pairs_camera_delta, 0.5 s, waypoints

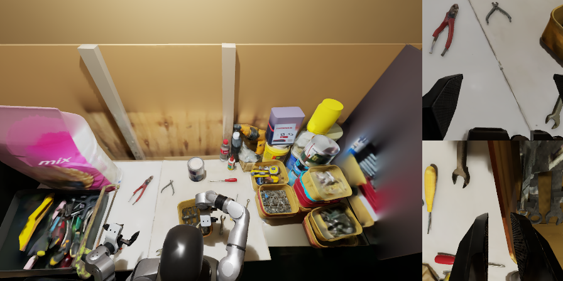R -9 375 926, 18 62 77, -98 14 12, 18. L -363 397 791, 28 -18 94, 94 24 -24, 82. Camera 1051, 2 -66 -75

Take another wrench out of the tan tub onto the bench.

R: position x=-34 y=+6 z=+3 rotation rx=-1.4 ry=-0.6 rz=-2.3 grip=+1 | L: position x=+0 y=+0 z=+0 rotation rx=+0.0 ry=-0.1 rz=+0.0
